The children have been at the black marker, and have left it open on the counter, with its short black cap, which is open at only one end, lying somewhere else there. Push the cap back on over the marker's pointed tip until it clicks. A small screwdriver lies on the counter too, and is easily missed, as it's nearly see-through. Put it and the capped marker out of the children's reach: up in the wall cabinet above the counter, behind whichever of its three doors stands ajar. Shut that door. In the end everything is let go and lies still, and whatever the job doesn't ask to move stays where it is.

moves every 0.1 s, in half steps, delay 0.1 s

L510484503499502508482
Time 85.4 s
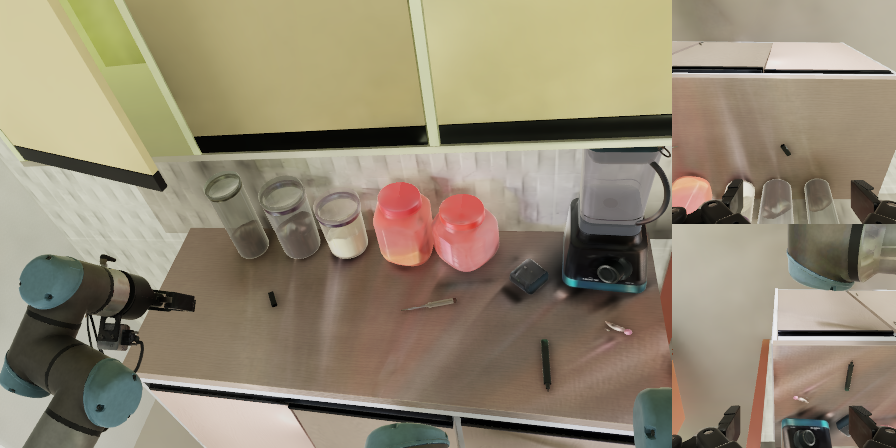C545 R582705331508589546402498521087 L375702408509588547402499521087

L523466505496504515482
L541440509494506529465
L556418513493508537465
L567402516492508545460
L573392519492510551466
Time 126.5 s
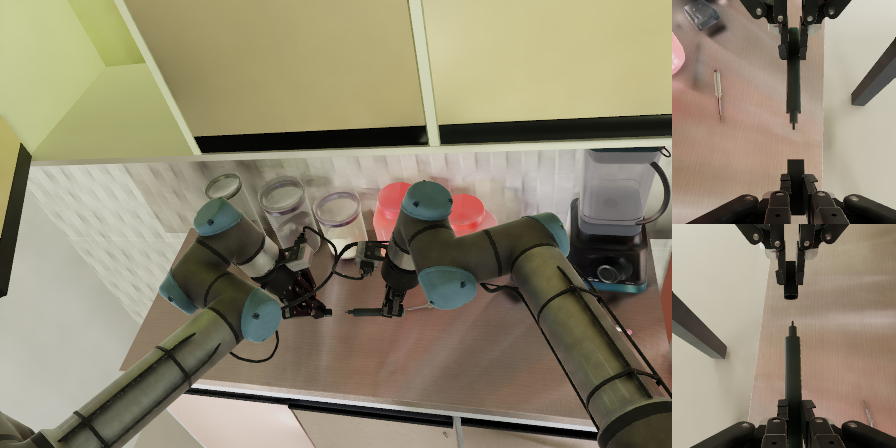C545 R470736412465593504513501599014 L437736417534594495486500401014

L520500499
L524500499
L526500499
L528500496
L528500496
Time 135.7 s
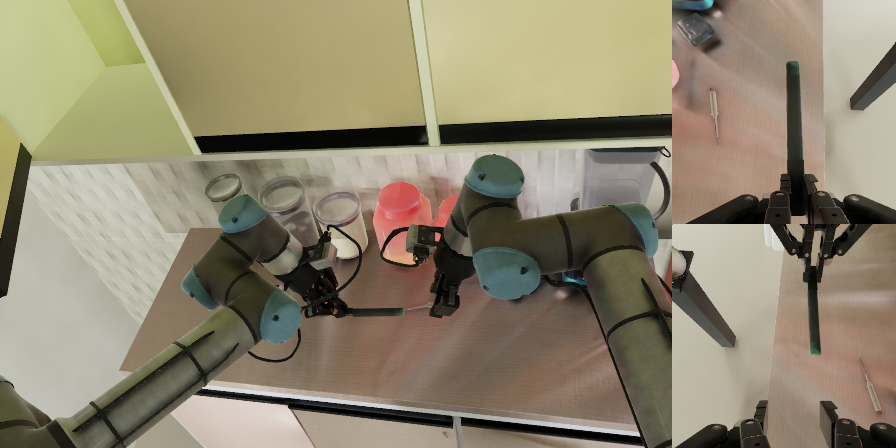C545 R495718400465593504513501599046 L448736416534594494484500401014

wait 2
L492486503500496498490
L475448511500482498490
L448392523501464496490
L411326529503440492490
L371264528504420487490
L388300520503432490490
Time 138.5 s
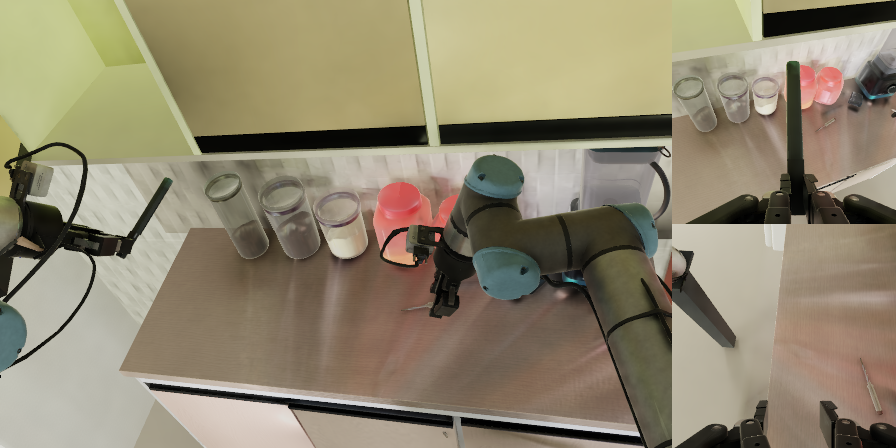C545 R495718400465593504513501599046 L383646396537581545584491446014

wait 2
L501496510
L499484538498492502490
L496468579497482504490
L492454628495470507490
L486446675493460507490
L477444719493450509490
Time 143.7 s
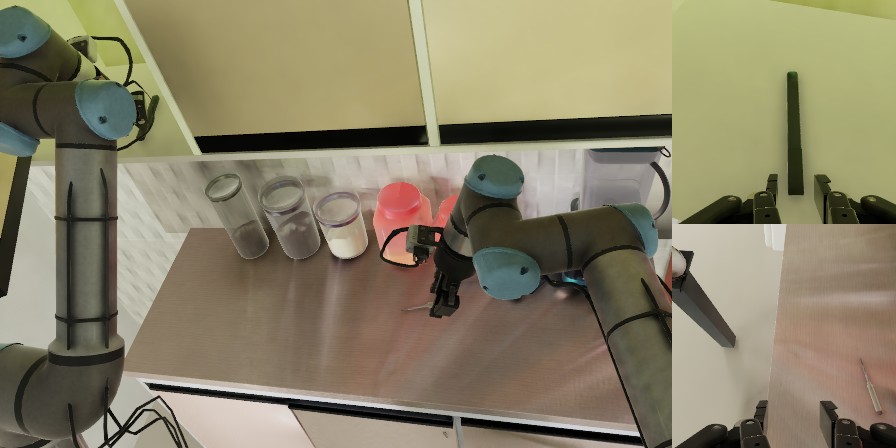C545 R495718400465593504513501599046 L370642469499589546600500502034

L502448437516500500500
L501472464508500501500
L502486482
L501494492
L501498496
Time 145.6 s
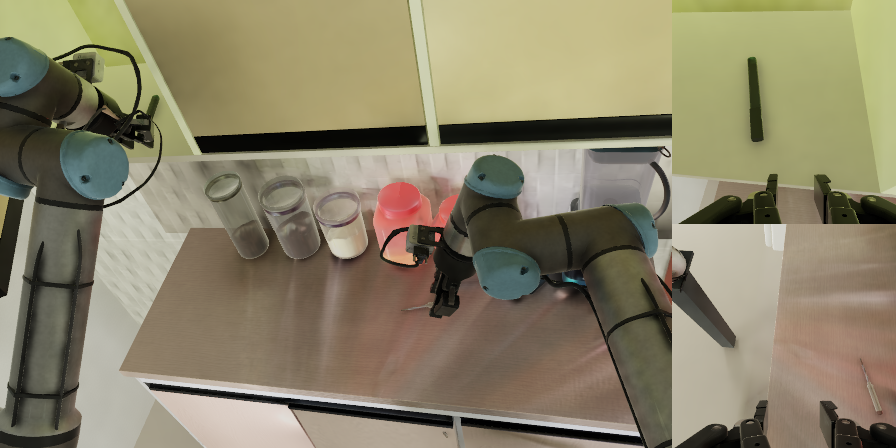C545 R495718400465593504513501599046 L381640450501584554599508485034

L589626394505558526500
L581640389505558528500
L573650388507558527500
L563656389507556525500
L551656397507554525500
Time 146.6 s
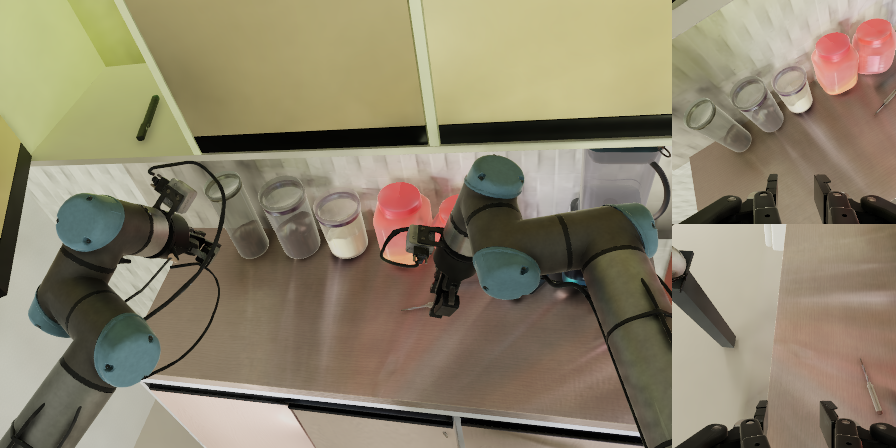C545 R495718400465593504513501599046 L400680421511582556573532439034

L506532483502510504500
L503516492
L501506496
hold
hold
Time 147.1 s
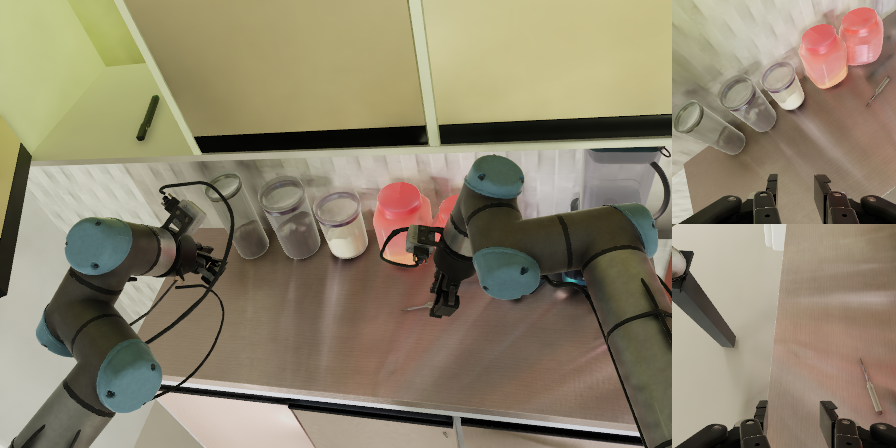C545 R495718400465593504513501599046 L401685418512582556568534436034

hold
L511504507500502500500
L541520521496508499500
L588544543492514497500
L644578569485524494500
L695616592481534492500
L665600578483528492500
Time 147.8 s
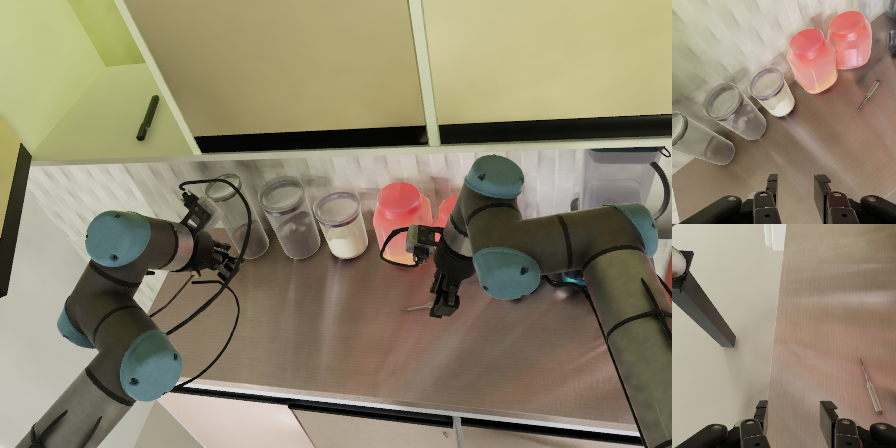C545 R495718400465593504513501599046 L411690422516583553565532431034

L693630591481536490500
L714664598478542487500
L674638581482534488500
L694674586482540486500
L641632563487530490500
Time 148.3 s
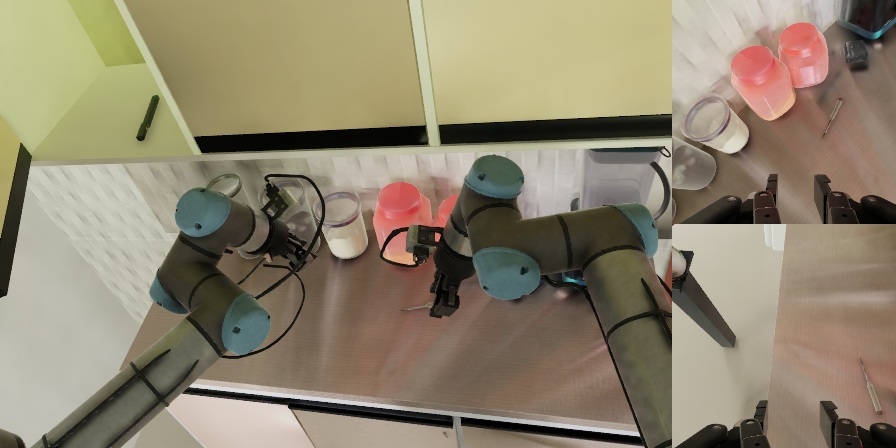C545 R495718400465593504513501599046 L440710435530587540551521417034

L662672568486538486500
L674710571484544482500
L642676557488536483500
L646706552485540480500
L636720543487540477500
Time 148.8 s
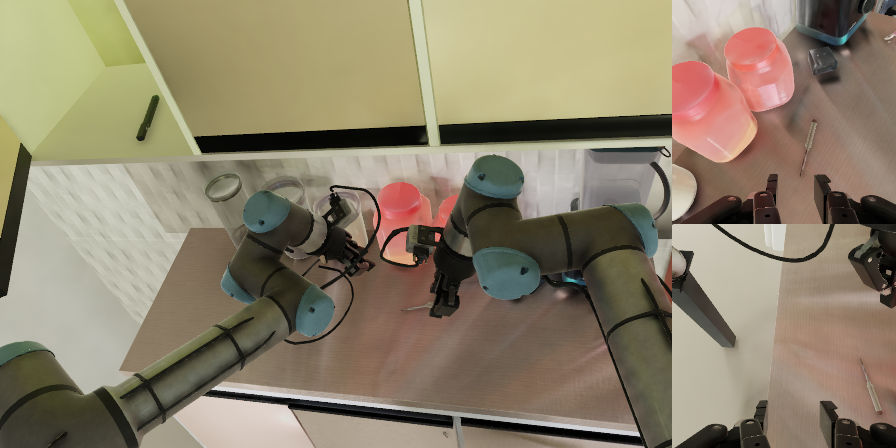C545 R495718400465593504513501599046 L465736445543587526534511407034

L603678531490532483500
L596686524490534481500
L581678516492532481500
L568666510492528483500
L551636506494522485500
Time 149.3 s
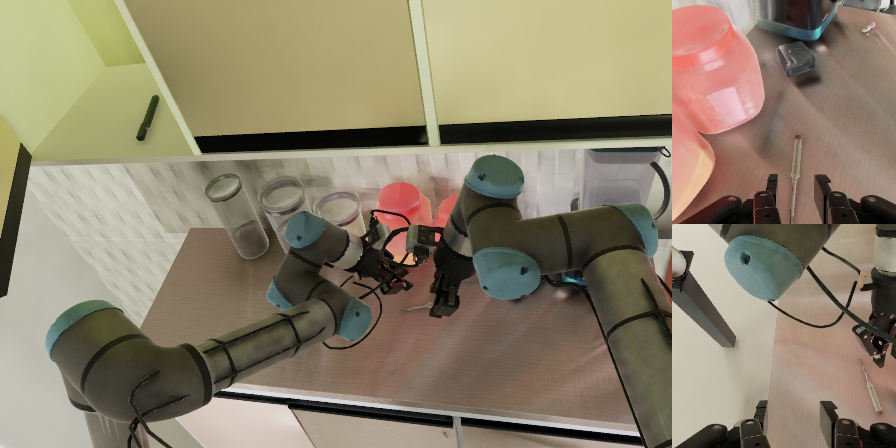C545 R495718400465593504513501599046 L482765450555583512517503402034

L533592504497514490500
L519556504497508494500
L508530503
L502514504
L501506504
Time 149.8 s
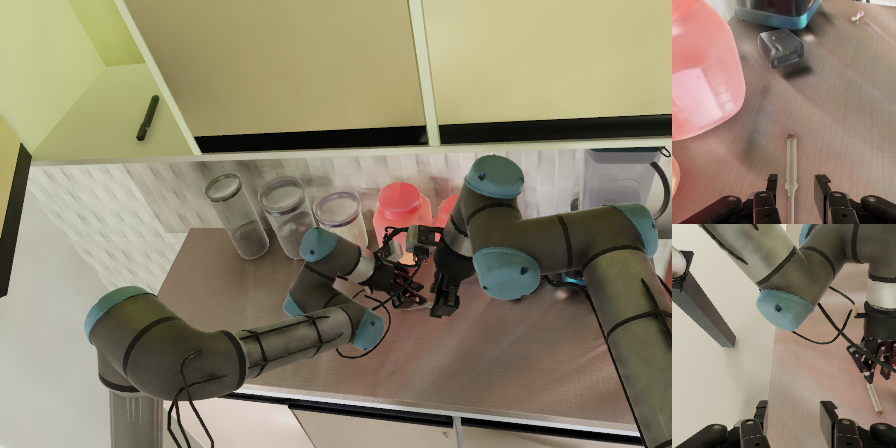C545 R495718400465593504513501599046 L487779450560580506509500400034

L501504504
hold
hold
hold
hold
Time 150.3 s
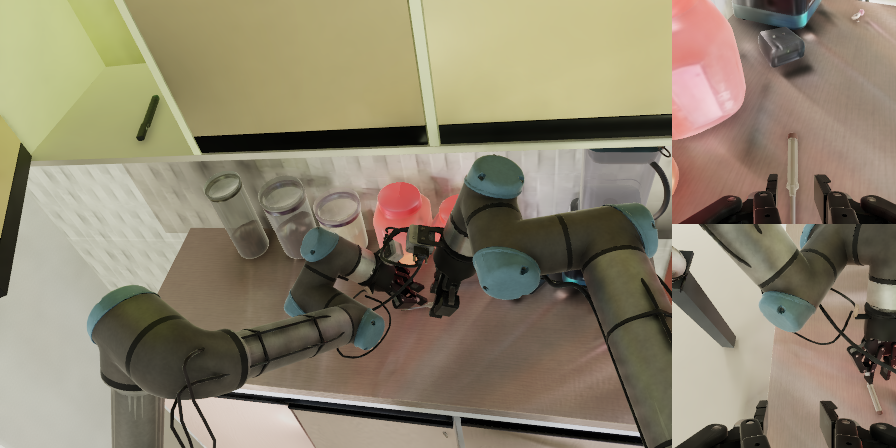C545 R495718400465593504513501599046 L487779450560580505509500400034

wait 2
L510506501500502500512
L518512502500502500512
L529518502500502500512
L536522501500504500512
L541524503500504500505
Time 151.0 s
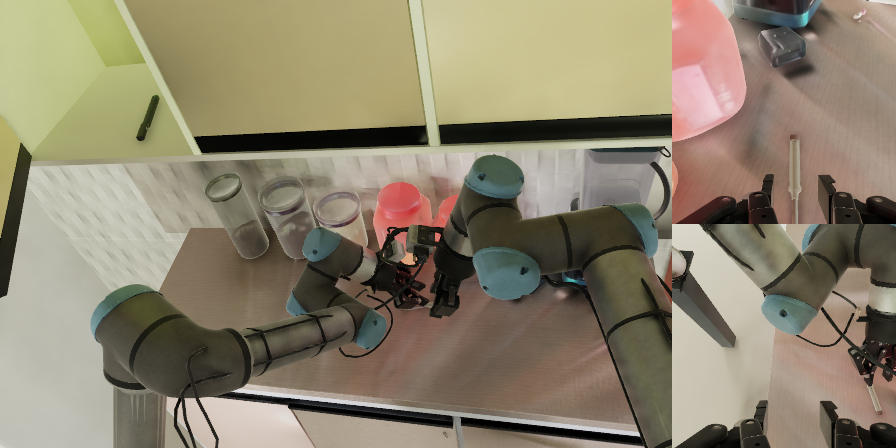C545 R495718400465593504513501599046 L488780451560580505509499400040

L543526503
L536522501
L532526500
L528530500
L522526499
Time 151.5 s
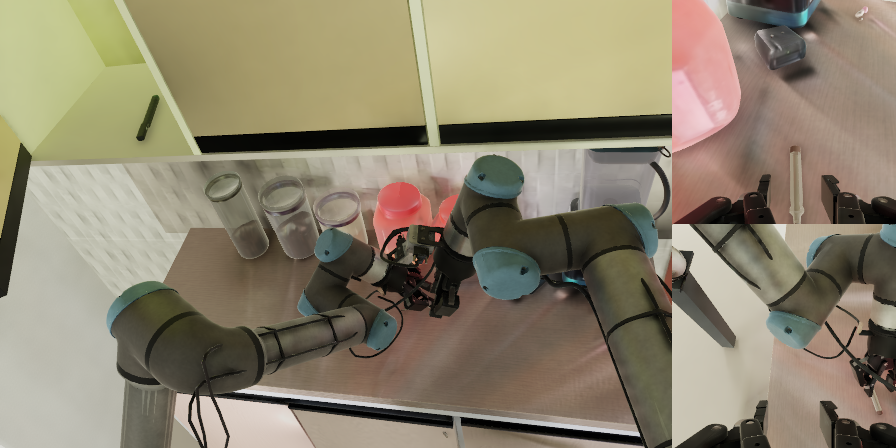C545 R495718400465593504513501599046 L494784451560580504508499400046

L514526500
L510522499
L506520499
L504518498
L504512498
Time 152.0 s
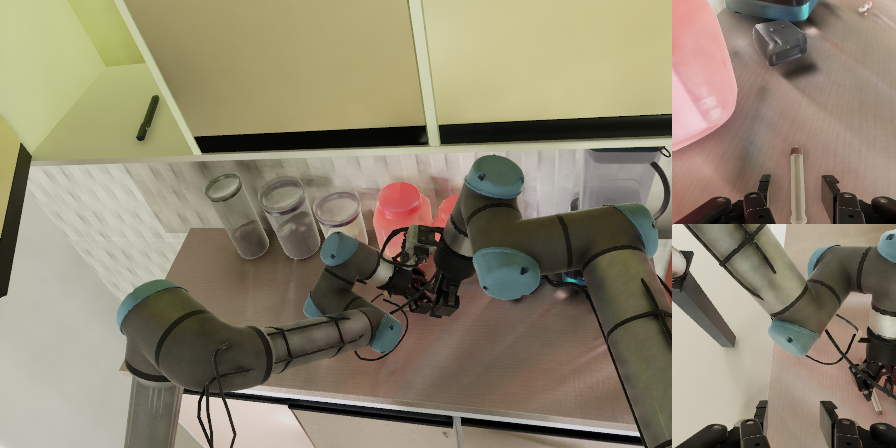C545 R495718400465593504513501599046 L496788452560580504508499400046

L502508498
L502506498500500500460
L502504498500500500460
L502504498500500500460
L501502496
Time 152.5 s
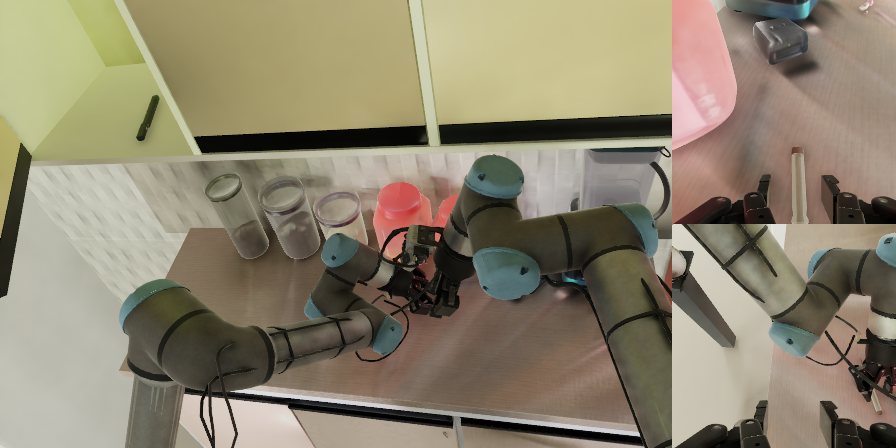C545 R495718400465593504513501599046 L496789452560580504508500400041

L499502496500500500464
L500502498500500500479
L500500498500500500488
L500500498500500500488
L500500498500500500488
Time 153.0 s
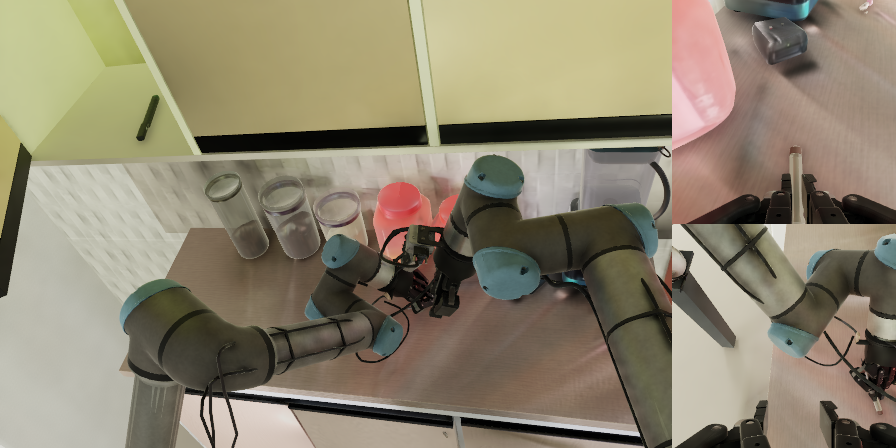C545 R495718400465593504513501599046 L496789452560580505508500400012

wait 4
L498486500
L498472500
L491448489
L483424480
L464398458
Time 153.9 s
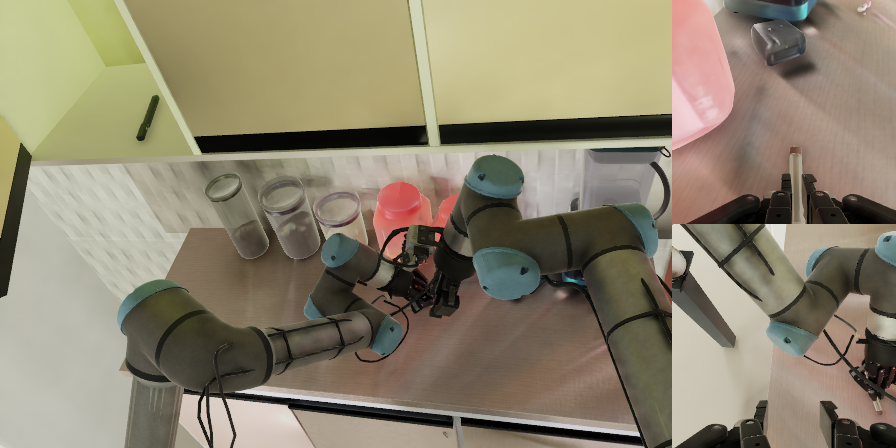C545 R495718400465593504513501599046 L496787451560580504508500400012

L448384436
L453404445
L464432458
L479458476
L488478487
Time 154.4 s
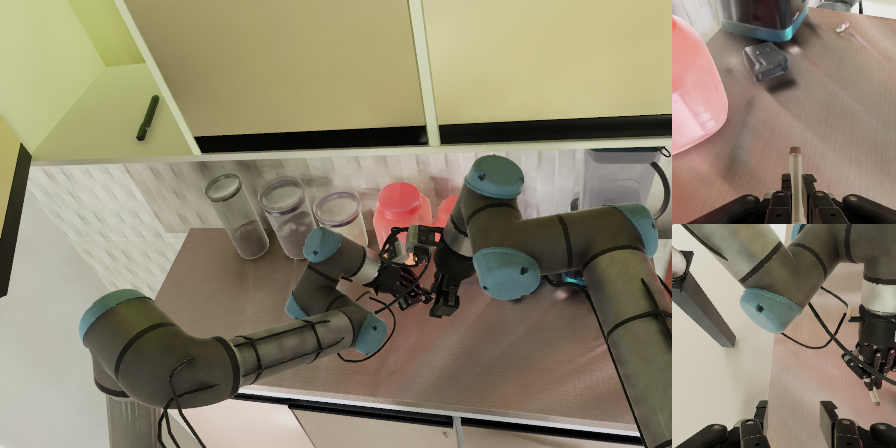C545 R495718400465593504513501599046 L490773444560580504508500400012

L493486495
L498492498
L498494500
hold
hold
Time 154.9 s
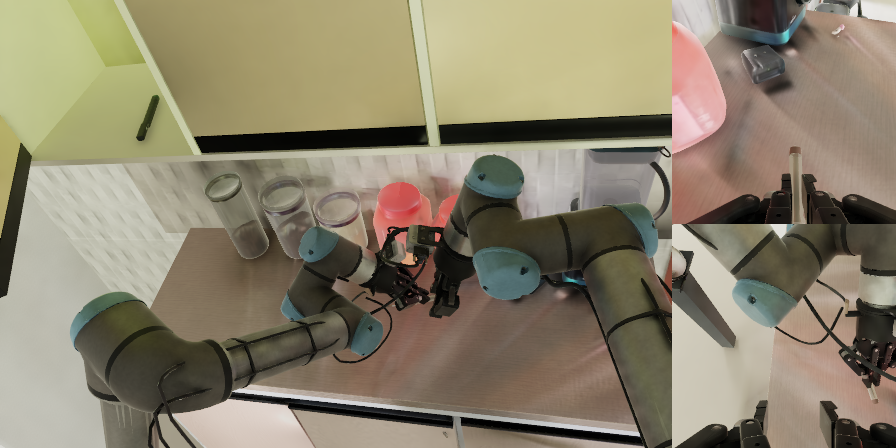C545 R495718400465593504513501599046 L489771443560580504508500400012

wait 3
L498492502
L488468503498492502490
L472428504499482506490
L450380500497470508490
L423332496497458510490
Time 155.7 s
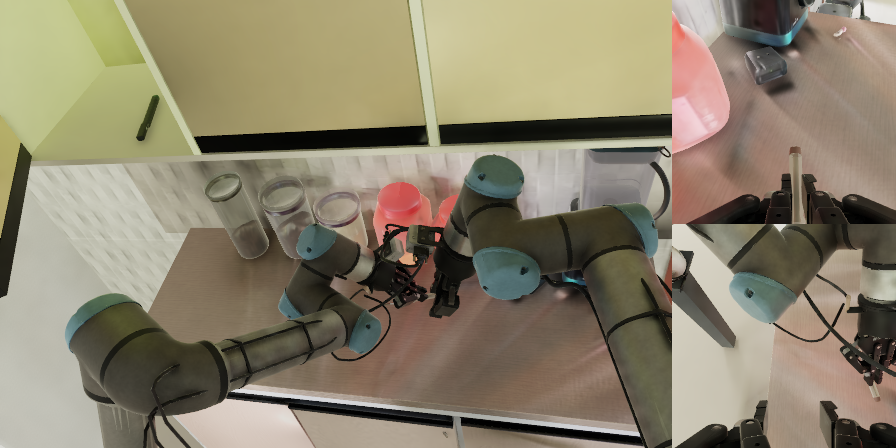C545 R495718400465593504513501599046 L487768443559580506511499401012

L391290484496446513490
L359256469496436513490
L381304471497448510490
L353290454497442508490
L323280436499434508490
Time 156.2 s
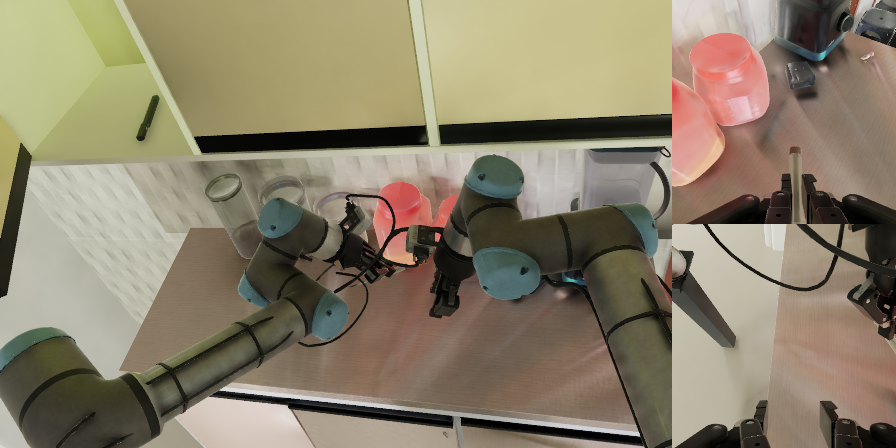C545 R495718400465593504513501599046 L472738441551584519537499407012

L354326444501448506490
L317310426502438504490
L362364441502454502490
L323346422504446501490
L286338400504438499490
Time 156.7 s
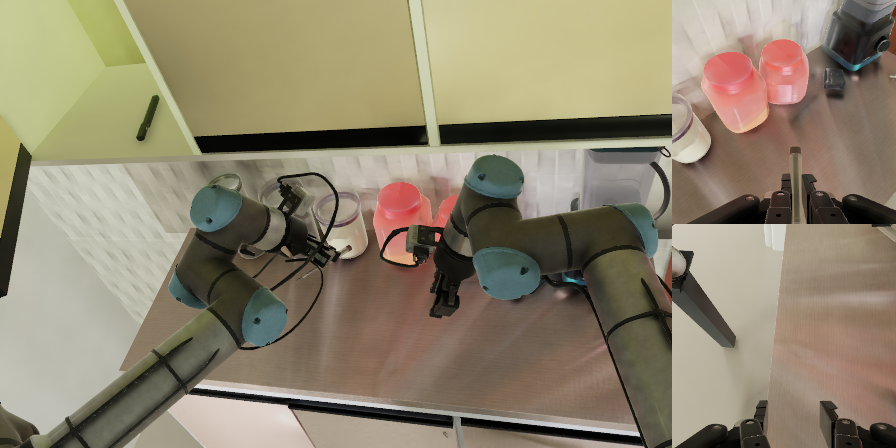C545 R495718400465593504513501599046 L450712433541585531560500420012

L320370414504448499490
L290366398506442497490
L272372386507440495490
L317402406508452497490
L302408398509450495490
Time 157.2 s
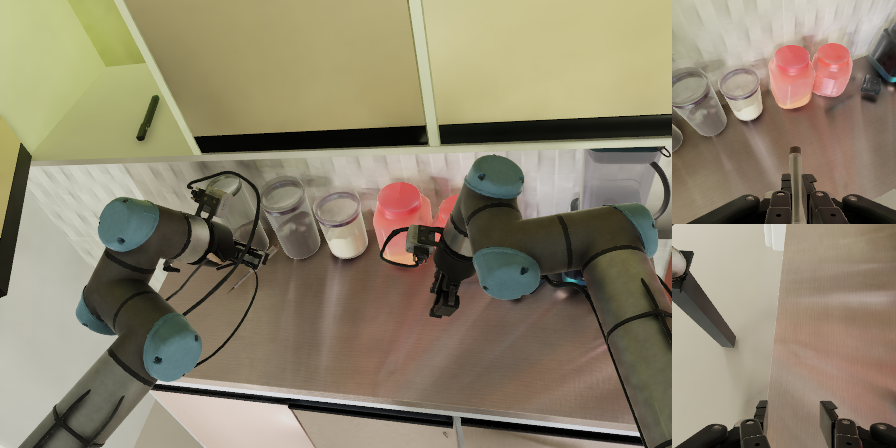C545 R495718400465593504513501599046 L418689418529584545582502443012

L301422396509450495490
L303432396511452493490
L321444406509456493490
L361460425507468495490
L409476451506478497490
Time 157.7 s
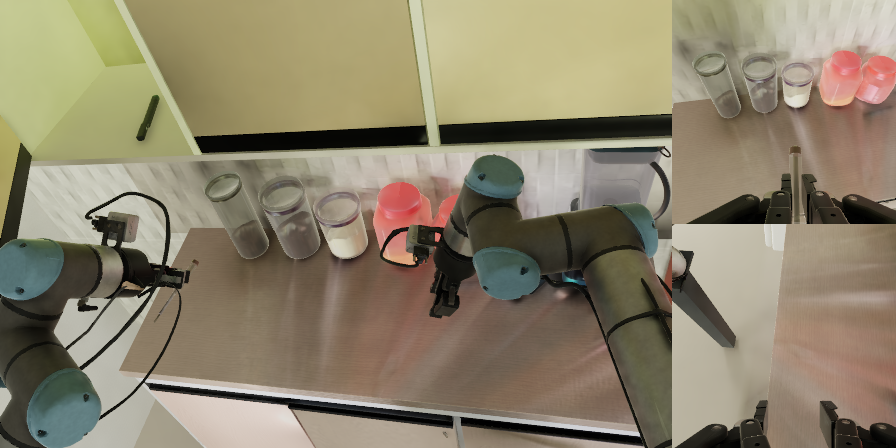C545 R495718400465593504513501599046 L389677403519581555594501466012

L446486471504488498490
L474494485502494498490
L487496494
L496498497
hold
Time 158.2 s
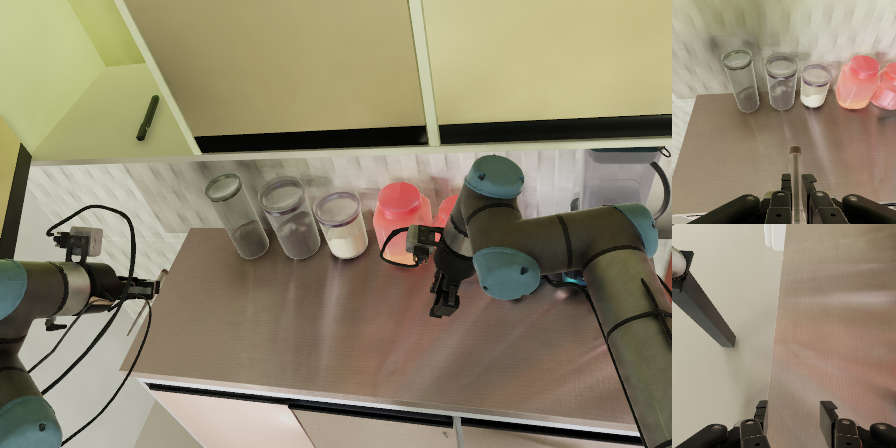C545 R495718400465593504513501599046 L380675398516580558596500473012

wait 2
L501494504
L504478516500496500490
L506452535500494500490
L510422559500490500490
L511396589500486500490
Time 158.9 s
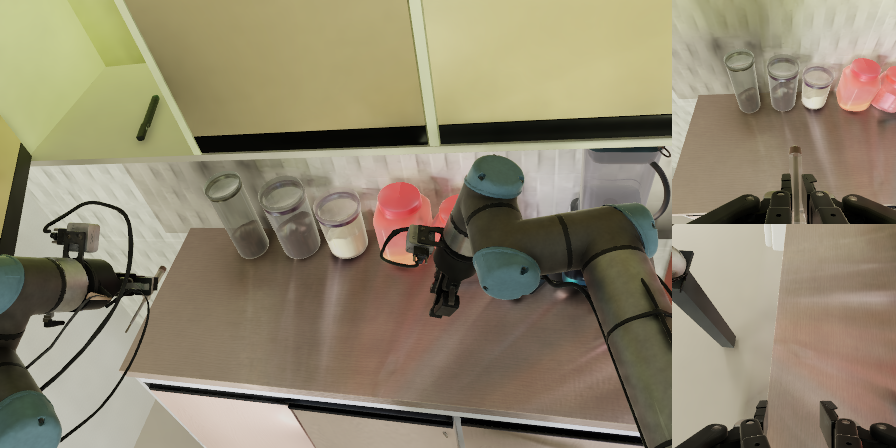C545 R495718400465593504513501599046 L380672400516580558597500474012

L513374619502482500490
L509362650502478500490
L503358681502474500490
L490364709502472500490
L475376733502470500490
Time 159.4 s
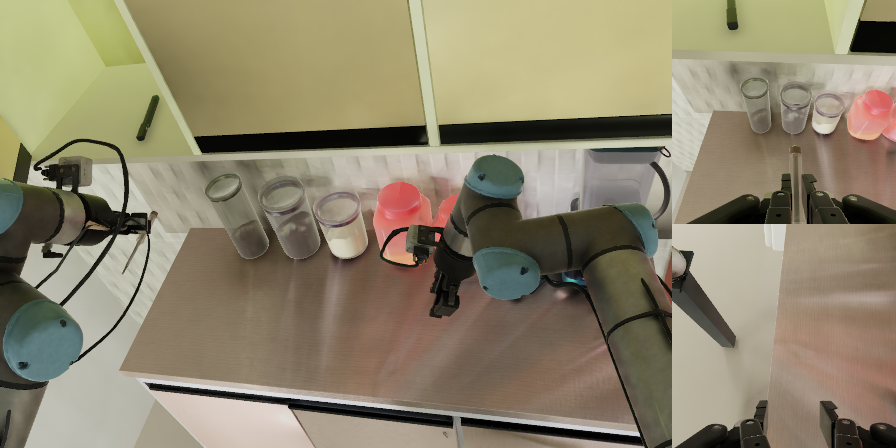C545 R495718400465593504513501599046 L381653418510579560599500484012

L475412687502478500490
L459428699502478500490
L439446707502476500490
L420460726502474502490
L399476735502474502490
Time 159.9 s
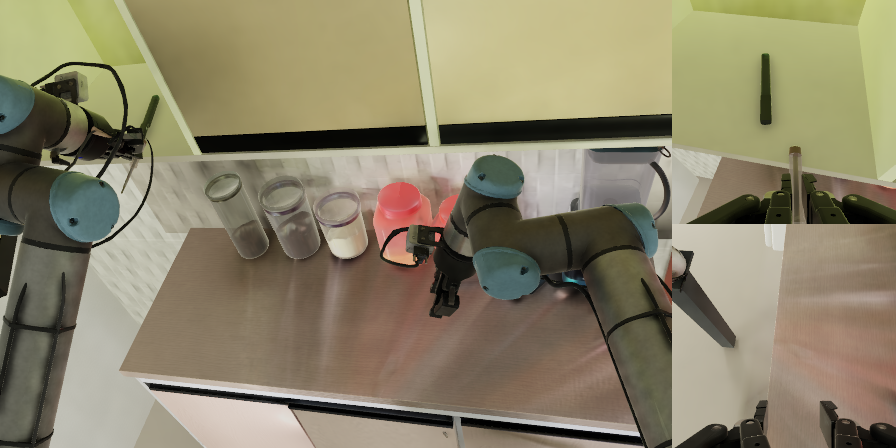C545 R495718400465593504513501599046 L377638449502579562600500497012

L383494726502474502490
L377510707502478500490
L379520679502480500490
L393526643500484500490
L416524603500488500490
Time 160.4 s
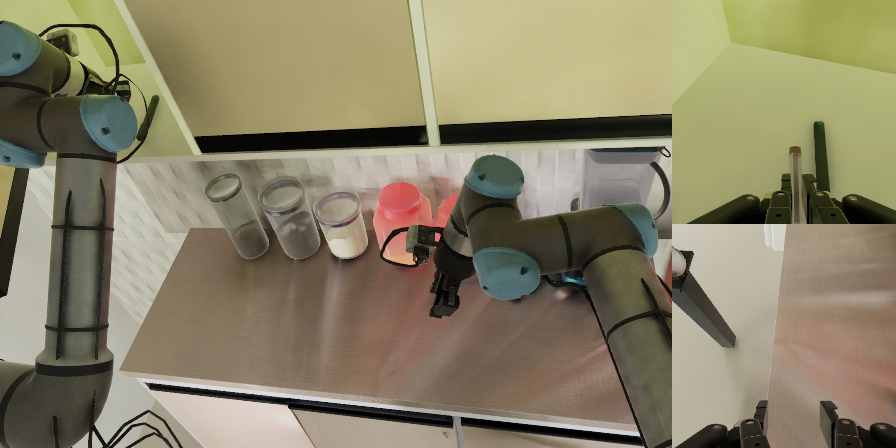C545 R495718400465593504513501599046 L360637481494578562599500510012

L444518566500492500490
L467512538
L482508520
L493506511
L497504506
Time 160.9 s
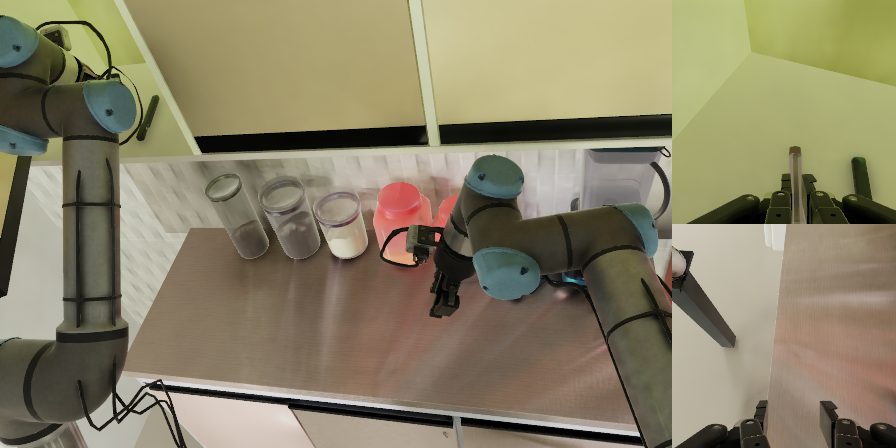C545 R495718400465593504513501599046 L352639491491578562599499514012

L499504504
L501502504
hold
hold
hold
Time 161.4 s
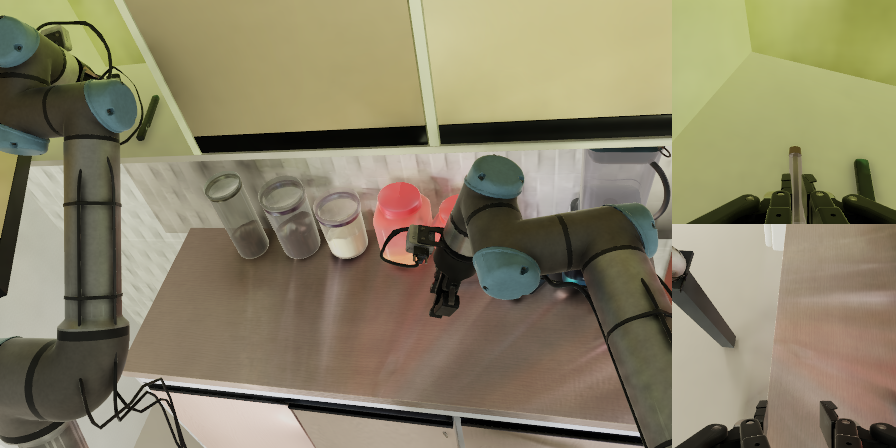C545 R495718400465593504513501599046 L352639491491578562599500514012

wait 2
L500512502
L499524506496500501490
L499530508
L499532506494500501490
L497532506
L497526506
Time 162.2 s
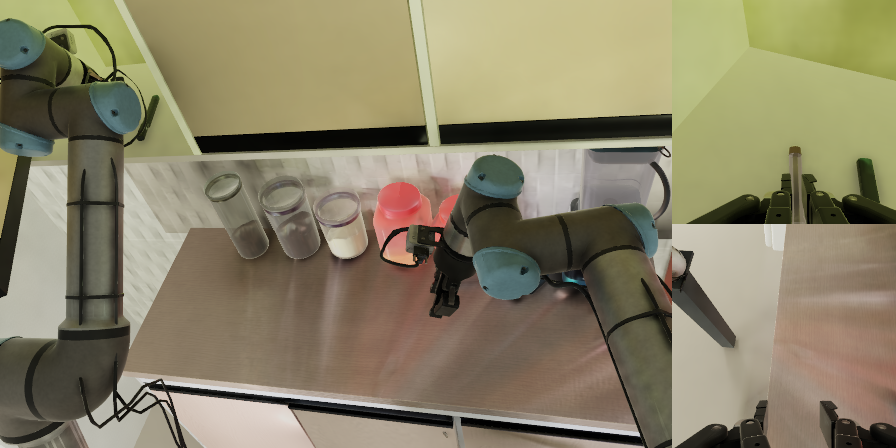C545 R495718400465593504513501599046 L352643493491579561599500514012

L497522504496500499490
L498512502498500498522
L498508500498500498522
L498506500498500500522
L498506500498500500522
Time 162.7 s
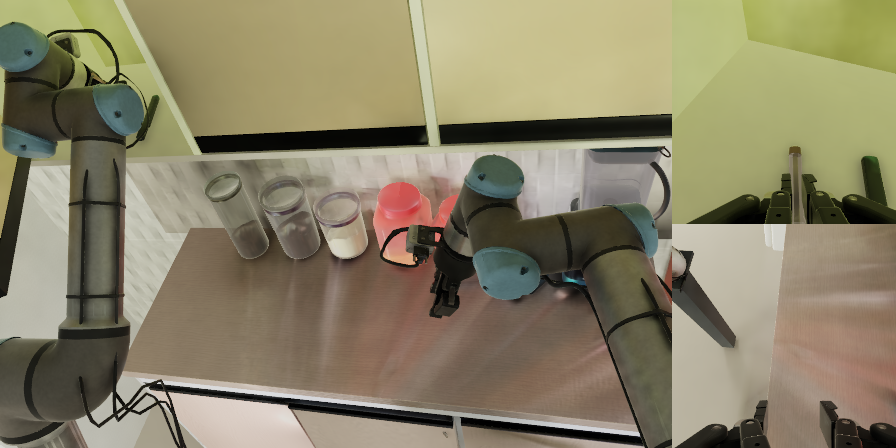C545 R495718400465593504513501599046 L352645493491580560599500514014

L498504500498500500519
hold
hold
hold
hold
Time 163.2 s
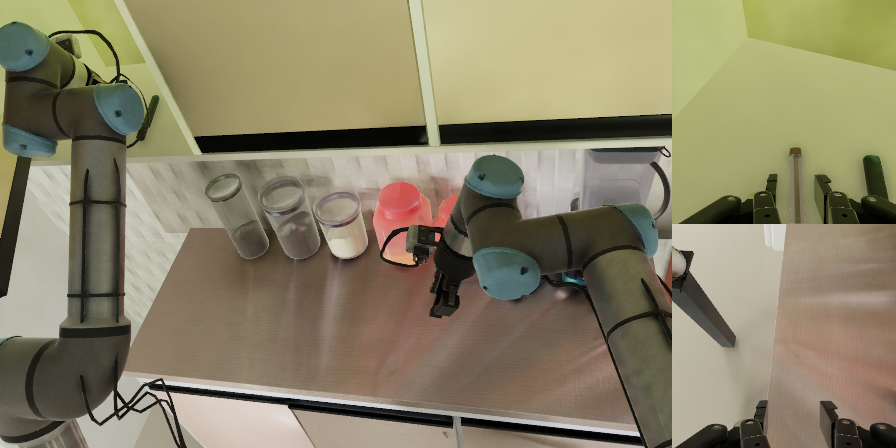C545 R495718400465593504513501599046 L352646494491580559599500514034

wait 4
L505472473506500501500
L508446449512500502500
L514420416518500502500
L519404393523500503500
L520394370529500502500
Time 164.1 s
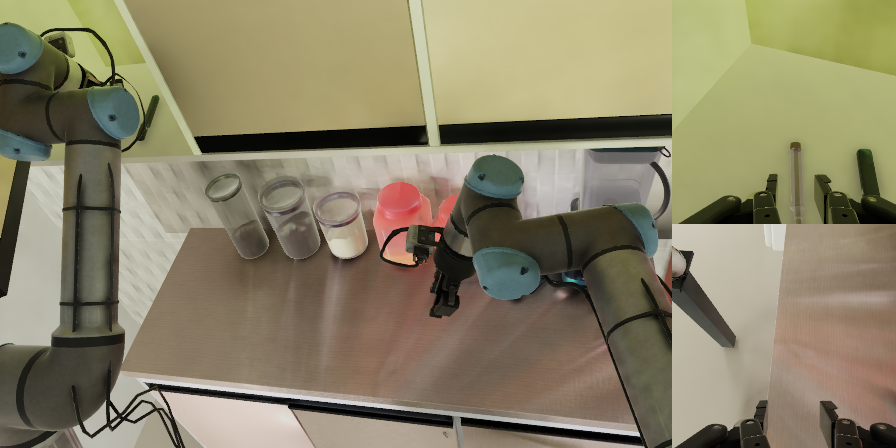C545 R495718400465593504513501599046 L352641488491578562599500514034

L522390356533500504500
L518416385527500503500
L512442420518500502500
L506468453512500500500
L503484475506500501500
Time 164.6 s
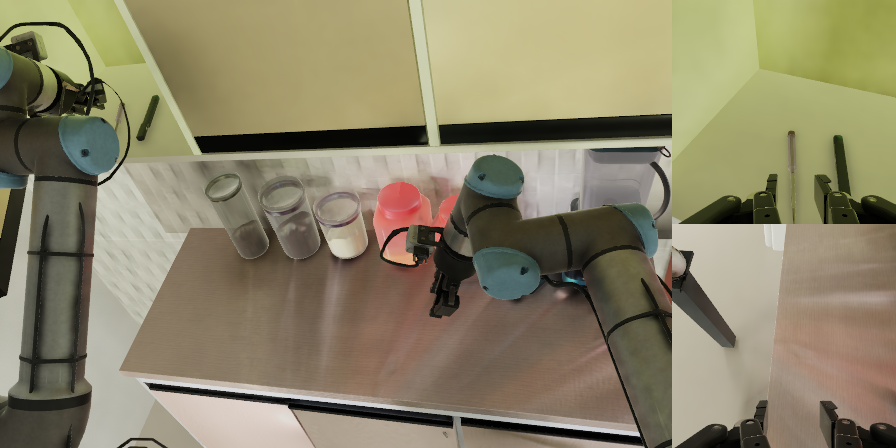C545 R495718400465593504513501599046 L355627471490569572599500514034

L502492488
L501496494
hold
hold
hold
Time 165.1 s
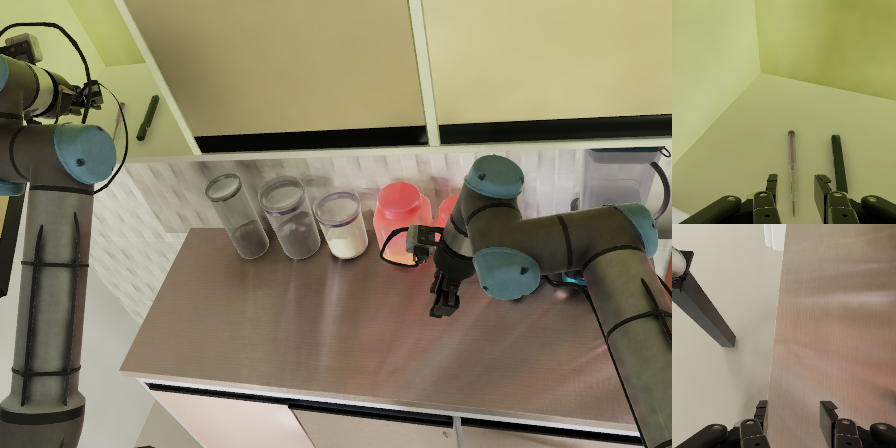C545 R495718400465593504513501599046 L355626469489567574599500514034

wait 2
L502504500
L501510492
L503520477500498498500
L503534461499498496500
L505548441499496494500
L505568425499494492500
L503588409499494490500
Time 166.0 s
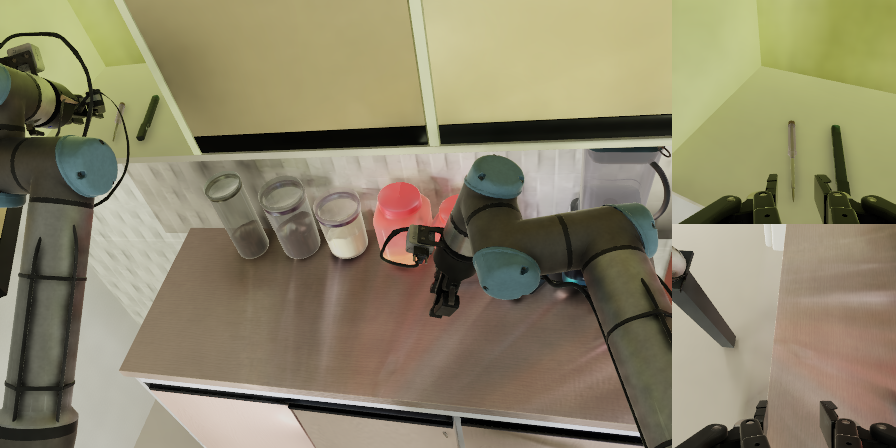C545 R495718400465593504513501599046 L355629465490567573599499515034

L501608395497492490500
L497630381497492490500
L496652372497492490500
L491672366497492488500
L488692360498492488500
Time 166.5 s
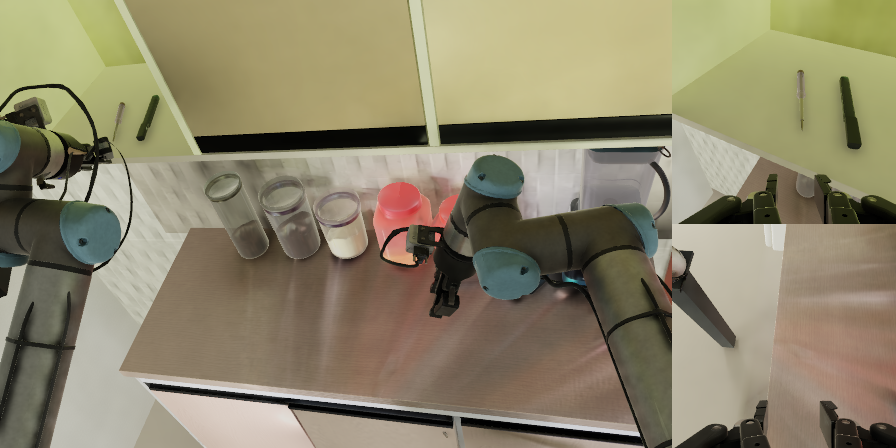C545 R495718400465593504513501599046 L356646449490569572598494519034

L484706361498490488500
L480720361498490488500
L485670397499492492500
L484676401499492492500
L482678406499494492500
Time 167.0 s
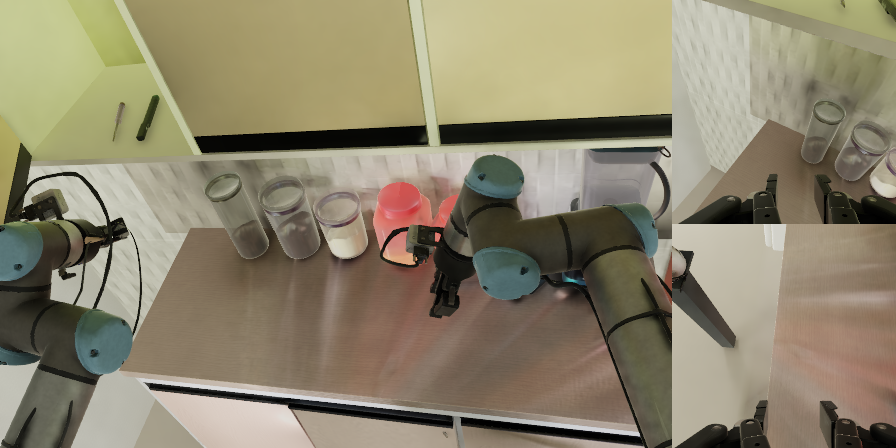C545 R495718400465593504513501599046 L353675429491570571596488524034

L480690404497494492500
L478696406497494492500
L479688414497494492500
L481668426499494494500
L484640439499494494500
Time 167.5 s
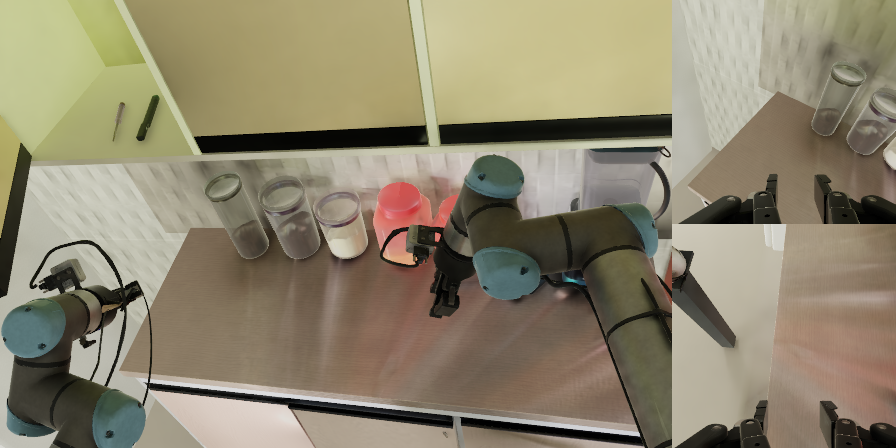C545 R495718400465593504513501599046 L350702415491571570595485527034

L489604457
L493566473
L496538484
L497520492
L499510496
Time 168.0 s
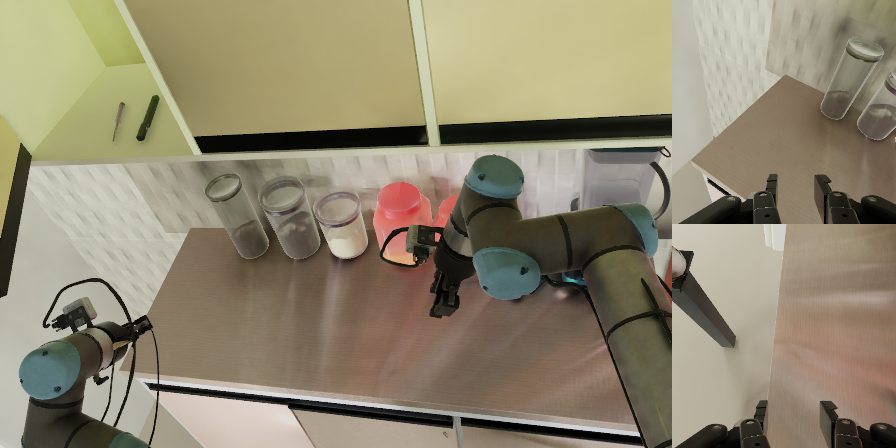C545 R495718400465593504513501599046 L349717409491571570594483529034

L500504498
hold
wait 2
L479484511506506497500
L458468521511514495500
L424444540521522489500
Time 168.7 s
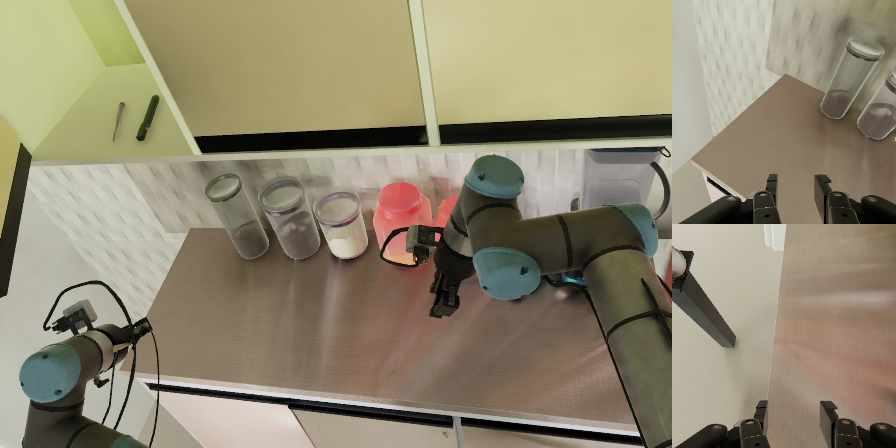C545 R495718400465593504513501599046 L348717408492571570594482528034

L398420553528530484500
L377402564536536481500
L398418553530528486500
L388412554535530488500
L384404555539530487500
